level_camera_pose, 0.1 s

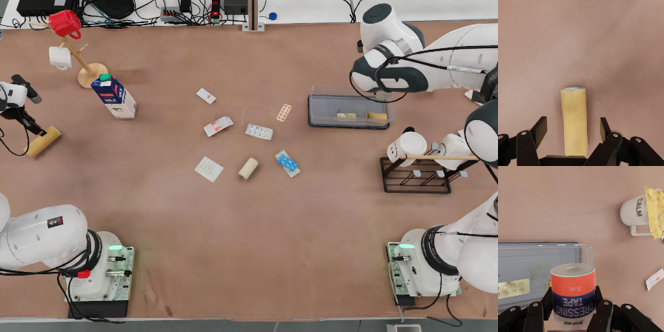R 458 888 626, 42 91 1, 91 -42 0, 54. L -781 944 515, 0 100 -1, 73 -1 -68, 73. Camera 1038, -2 93 36, 100 2 0
R614722406542591501591458500054 L305736379500600499573499432073

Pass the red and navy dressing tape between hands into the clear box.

R620727408545589498589455495014 L304736379500600499574500432073
